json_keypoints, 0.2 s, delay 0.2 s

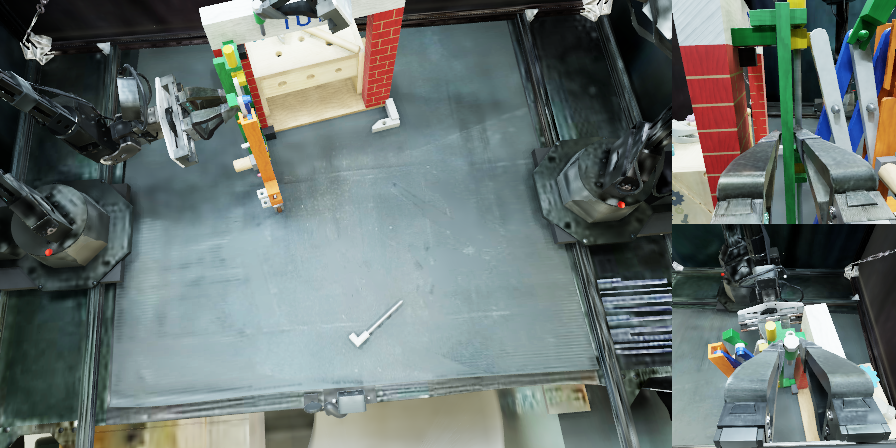R 159 74 358, -3 90 -44, 100 4 0, 12. L 141 147 186, 17 -96 20, -98 -18 1, 9. Camera -290 14 818, 32 -2 -95, -8 -100 -1
{"right": {"points": [162.6, -34.1, 410.7, 142.7, 73.0, 357.9, 174.5, 74.2, 358.1]}, "left": {"points": [119.9, 262.2, 161.6, 126.6, 144.0, 186.1, 155.0, 149.1, 185.9]}}

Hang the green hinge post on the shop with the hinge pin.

{"right": {"points": [162.9, -18.9, 408.6, 149.2, 88.5, 355.8, 169.2, 89.2, 355.9]}, "left": {"points": [118.1, 261.3, 162.3, 129.2, 143.8, 186.1, 148.9, 147.4, 186.0]}}
